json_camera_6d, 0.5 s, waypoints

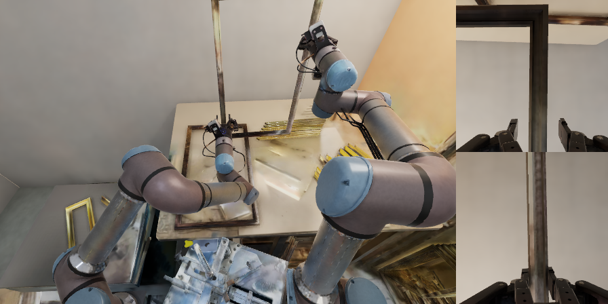R 316 -440 805, -3 -76 65, -100 4 -1, 27. L -24 -173 1057, -3 -75 66, -100 5 1, 56. Camera 940, -2 -66 -75
{"right": {"position": [0.316, -0.440, 0.805], "rotation": [0.020, 0.653, 0.757, -0.999, 0.038, -0.006], "gripper": 0.027}, "left": {"position": [-0.024, -0.173, 1.057], "rotation": [0.037, 0.657, 0.753, -0.999, 0.050, 0.006], "gripper": 0.056}}

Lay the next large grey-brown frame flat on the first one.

{"right": {"position": [0.316, -0.440, 0.805], "rotation": [0.019, 0.652, 0.758, -0.999, 0.037, -0.007], "gripper": 0.000}, "left": {"position": [-0.025, -0.186, 1.068], "rotation": [0.035, 0.658, 0.752, -0.999, 0.049, 0.004], "gripper": 0.056}}
